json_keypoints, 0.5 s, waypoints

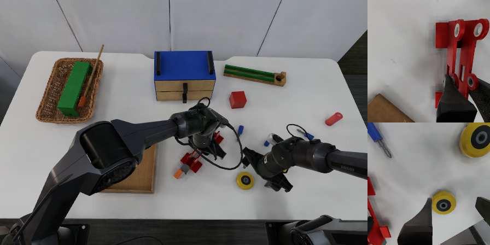R 178 -251 55, 3 2 -100, -71 -71 -3, 77. L 272 -81 47, 6 -9 -99, -65 -76 3, 27. Camera 0 10 733, 47 -4 -88, -2 -100 3
{"right": {"points": [173.5, -253.2, 175.0, 211.7, -217.3, 56.7, 143.3, -285.4, 53.4]}, "left": {"points": [264.9, -69.8, 165.8, 256.9, -99.2, 47.3, 287.7, -63.3, 45.8]}}

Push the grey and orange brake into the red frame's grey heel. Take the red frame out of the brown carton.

{"right": {"points": [167.3, -257.5, 174.4, 200.6, -224.0, 53.9, 131.2, -291.7, 54.9]}, "left": {"points": [268.1, -71.0, 145.0, 270.0, -88.9, 25.9, 284.2, -74.8, 25.7]}}
